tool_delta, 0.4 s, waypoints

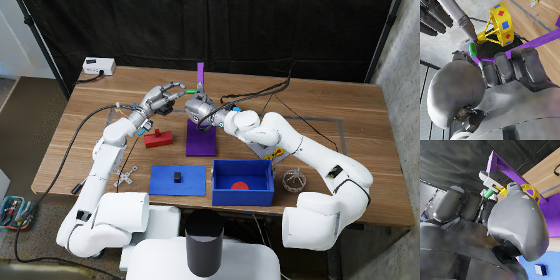R -24 980 898, 0 39 92, 100 0 0, 36, tips 9 -137 239, 13 -185 243, 17 -136 140, 37 -141 133, 51 -143 120. L -86 966 922, 99 -16 5, 0 33 94, 34, tips -38 142 238, -36 184 239, -8 145 143, 13 145 141, 30 153 122. Camera 1292, 1 81 59, 100 -1 0

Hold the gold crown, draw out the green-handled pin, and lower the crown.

R498500527500500500502t500500500i500501500 L506499524500500500501t500501500i500500500r500500500
